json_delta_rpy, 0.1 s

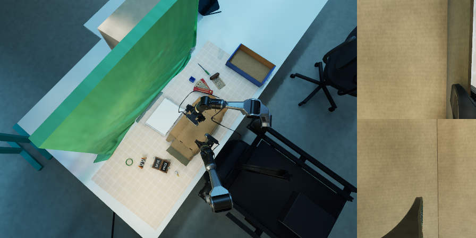R 402 -16 114, 11 27 -96, 99 0 11, 76. L 222 79 68, 10 -25 -96, -99 -3 -10, 2. Camera 319 238 1218, 13 -16 -98, -78 -63 0

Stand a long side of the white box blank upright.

{"left": {"position": {"x": -2.7, "y": -1.1, "z": -0.8}, "rotation": {"roll": -0.1, "pitch": 0.9, "yaw": 0.1}, "grip": 0.00}}
